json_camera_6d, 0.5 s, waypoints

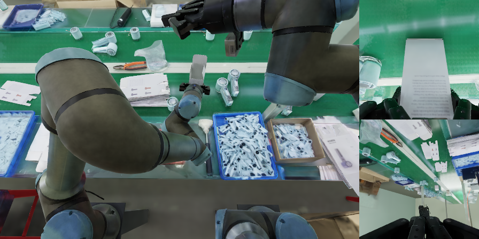R -28 -231 393, -80 -20 57, -48 78 -39, 0. L 83 -177 847, 16 -45 88, -98 -15 10, 68. Camera 767, -1 -46 -89
{"right": {"position": [-0.028, -0.231, 0.393], "rotation": [0.368, 0.588, 0.720, -0.479, 0.784, -0.395], "gripper": 0.000}, "left": {"position": [0.083, -0.177, 0.847], "rotation": [-0.091, 0.880, 0.466, -0.983, -0.153, 0.097], "gripper": 0.068}}

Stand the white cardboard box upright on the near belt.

{"right": {"position": [-0.028, -0.231, 0.393], "rotation": [0.368, 0.589, 0.720, -0.479, 0.784, -0.396], "gripper": 0.000}, "left": {"position": [0.083, -0.176, 0.849], "rotation": [-0.092, 0.880, 0.467, -0.983, -0.154, 0.097], "gripper": 0.028}}
